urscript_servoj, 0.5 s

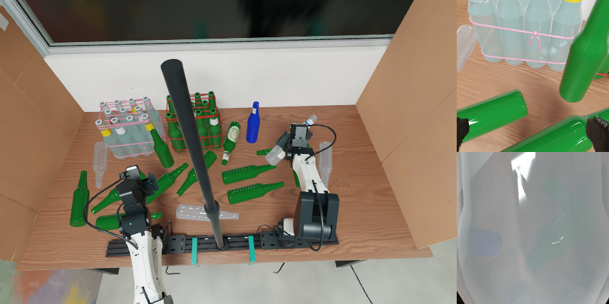R joints -7 75 52 -21 1 38, 370 -302 190, 71 -13 -69, -54 -73 -41, 62. L joints 16 20 26 -32 -1 -1, 215 319 211, 86 28 -43, 30 -95 -1, 90. Camera -200 -23 1008, 55 -1 -84, -4 -100 -1
servoj([-0.1141, 1.3128, 0.9034, -0.3610, 0.0196, 0.6681]) # right
rq_move(84) # right
servoj([0.2744, 0.3413, 0.4468, -0.5563, -0.0244, -0.0117]) # left
rq_move(6) # left

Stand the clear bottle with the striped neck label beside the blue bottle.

servoj([-0.0526, 1.5145, 0.9300, 0.0943, 0.0413, 0.3799]) # right
rq_move(197) # right
rq_move(3) # left
